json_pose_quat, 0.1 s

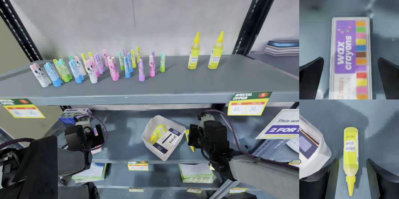R 299 -176 64, 89 7 -44, 4 -100 -9, 44. L 284 359 52, 85 36 -38, 39 -92 -1, 85. Camera -84 10 557, 82 7 -57, 6 -100 -3
{"right": {"position": [0.299, -0.176, 0.064], "rotation": [0.048, -0.850, 0.008, -0.525], "gripper": 0.044}, "left": {"position": [0.284, 0.359, 0.052], "rotation": [0.115, -0.816, -0.159, -0.544], "gripper": 0.085}}

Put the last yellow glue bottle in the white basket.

{"right": {"position": [0.307, -0.169, 0.052], "rotation": [0.068, -0.848, 0.024, -0.526]}, "left": {"gripper": 0.087}}
